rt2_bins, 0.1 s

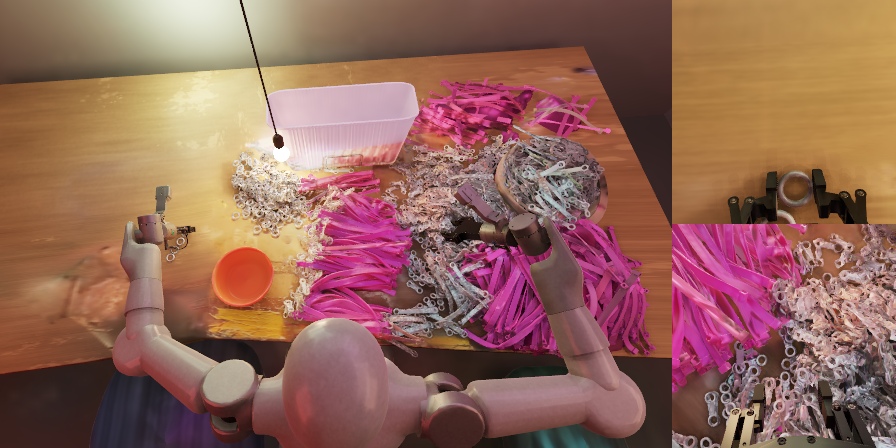R 460 -312 232, 39 41 -82, 73 -68 0, 42. L 511 568 15, 37 8 -93, 20 -98 0, 28. Camera 55 3 1198, 39 2 -92, 3 -100 -1

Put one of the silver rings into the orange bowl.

0 128 128 128 128 128 128 101 127 127 137 128 128 128 255
